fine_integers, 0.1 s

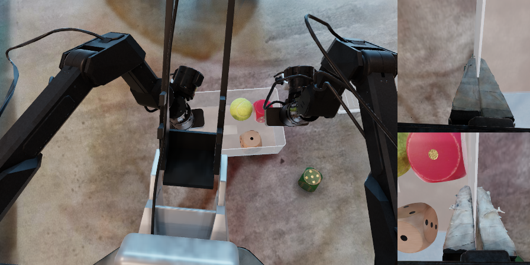R 399 -199 76, 33 15 -93, 16 -98 -11, 2. L 353 45 79, 21 -7 -97, 16 -98 10, 2. Camera -139 -34 1153, 41 4 -91, 9 -100 0
39914,-19947,7622,-29554,-2120,-5216,194,35338,4500,7907,30274,2670,3183,203

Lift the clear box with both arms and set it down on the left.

40110,-19693,10711,-29579,-2096,-5289,0,35529,4695,10900,30223,2712,3252,0
